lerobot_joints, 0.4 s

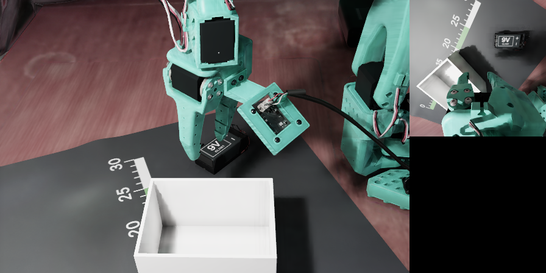R joints -14 -10 10 87 38, 178 49 89, 3 -1 -100, -64 -77 -1, 28. Camera 133 395 370, 10 -78 -62, -99 -8 -7
{"j1.pos": -14.5, "j2.pos": -10.0, "j3.pos": 9.9, "j4.pos": 87.2, "j5.pos": 37.8, "grip.pos": 25}

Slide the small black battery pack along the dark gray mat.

{"j1.pos": -3.0, "j2.pos": -16.2, "j3.pos": 18.9, "j4.pos": 86.2, "j5.pos": 5.8, "grip.pos": 32}
